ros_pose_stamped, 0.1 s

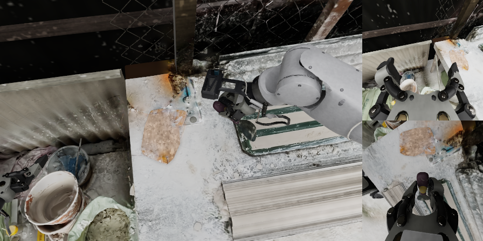R 517 -158 221, 21 44 -87, 90 -43 0, 27. L 460 354 271, 93 -24 -27, -25 -97 -1, 121. Camera 226 6 839, 41 -6 -91, -16 -99 0
right_pose: {position: {x: 0.5169, y: -0.1581, z: 0.2208}, orientation: {x: -0.820, y: -0.514, z: -0.212, w: 0.135}}
right_gripper: {position: 0.0269}
left_pose: {position: {x: 0.4601, y: 0.3537, z: 0.2712}, orientation: {x: 0.790, y: -0.104, z: 0.600, w: 0.073}}
left_gripper: {position: 0.1206}

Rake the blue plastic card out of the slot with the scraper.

right_pose: {position: {x: 0.5302, y: -0.1754, z: 0.2302}, orientation: {x: -0.834, y: -0.477, z: -0.240, w: 0.138}}
right_gripper: {position: 0.0000}
